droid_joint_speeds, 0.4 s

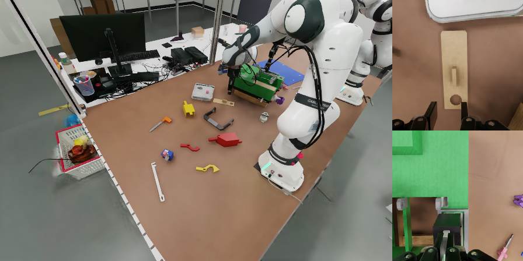R joints 54 27 -8 -86 4 112 32, 459 -17 243, 2 -1 -100, 24 -97 1, 8. L joints -16 14 -6 -127 0 137 -55, 496 330 102, -6 0 -100, 56 -83 -3, 32. Camera -50 1170 752, 47 -48 -74, -66 -75 7

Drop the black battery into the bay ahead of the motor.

[0.00, 0.02, 0.00, 0.02, 0.00, 0.00, 0.01, 1.00, 0.00, 0.00, 0.00, -0.01, -0.01, 0.01, 0.02, 0.64]
